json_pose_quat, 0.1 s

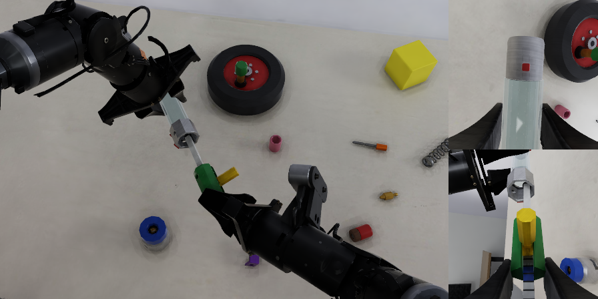R 235 -18 165, 48 82 -30, 8 -38 -92, 27. L 402 81 147, 31 -27 -91, 52 -75 40, 30. Camera 10 -61 722, 48 7 -87, 14 -99 0
{"right": {"position": [0.235, -0.018, 0.165], "rotation": [0.546, -0.799, 0.107, -0.226], "gripper": 0.027}, "left": {"position": [0.402, 0.081, 0.147], "rotation": [0.179, 0.930, 0.303, 0.108], "gripper": 0.030}}

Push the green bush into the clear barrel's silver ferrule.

{"right": {"position": [0.254, -0.005, 0.167], "rotation": [0.553, -0.794, 0.101, -0.232], "gripper": 0.000}, "left": {"gripper": 0.000}}
